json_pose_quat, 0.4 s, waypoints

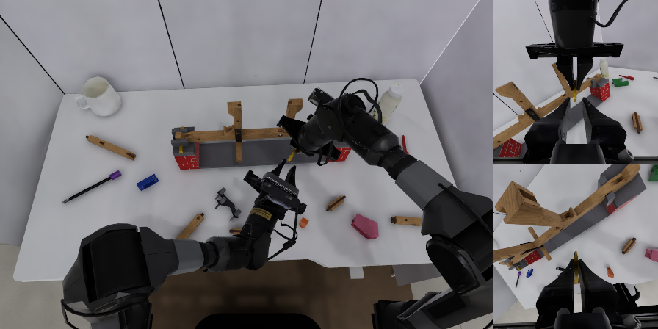R 354 -79 201, 26 20 -95, -44 -85 -30, 6. L 302 -52 193, 90 -40 -18, -44 -85 -31, 20. Camera -5 23 834, 44 2 -90, 1 -100 -2
{"right": {"position": [0.354, -0.079, 0.201], "rotation": [0.129, -0.955, 0.246, -0.100], "gripper": 0.006}, "left": {"position": [0.302, -0.052, 0.193], "rotation": [0.033, 0.716, -0.275, 0.641], "gripper": 0.020}}

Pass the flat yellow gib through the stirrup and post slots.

{"right": {"gripper": 0.000}, "left": {"position": [0.314, -0.057, 0.189], "rotation": [0.034, 0.721, -0.276, 0.635]}}
